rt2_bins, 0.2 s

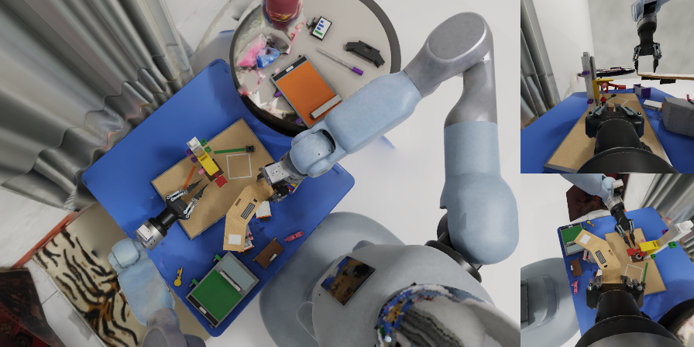R 350 -52 144, 14 36 -92, 93 -37 0, 58. L 500 51 71, 0 -98 -21, -100 2 -8, 20. Camera 267 52 1304, 10 -11 -99, -73 -69 0

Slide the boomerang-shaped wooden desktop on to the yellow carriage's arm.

0 143 129 129 118 132 103 213 128 128 128 128 128 128 207
